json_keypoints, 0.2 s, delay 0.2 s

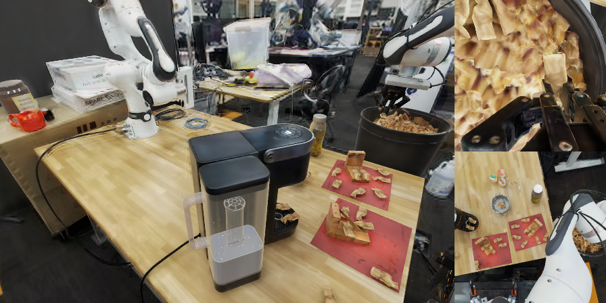R 588 -506 182, 11 -2 -99, 88 46 9, 15. Camera 264 598 542, 69 -52 -50, -61 -79 -2
{"arm": {"points": [574.9, -503.4, 301.0, 572.4, -513.9, 180.2, 603.4, -497.8, 183.2]}}

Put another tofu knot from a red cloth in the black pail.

{"arm": {"points": [586.9, -509.1, 285.1, 571.3, -522.5, 162.1, 631.2, -491.7, 169.8]}}
